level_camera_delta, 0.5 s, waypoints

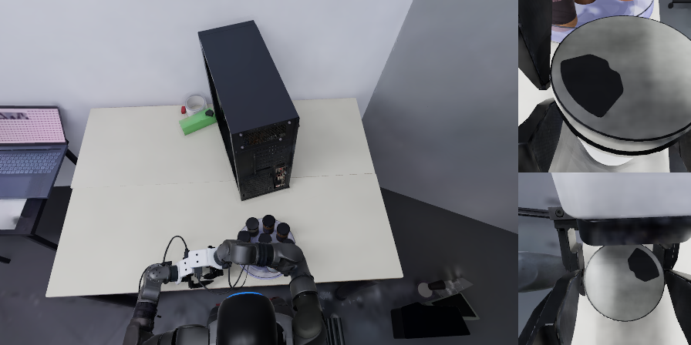R -180 1019 209, -57 82 -10, -17 0 99, 55. L -176 1073 211, 86 47 18, 21 0 -98, 71. Camera 1117, -1 88 47, 100 1 0

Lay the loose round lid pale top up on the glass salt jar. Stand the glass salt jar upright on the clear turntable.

R503506503500501495459 L500500500500500500501
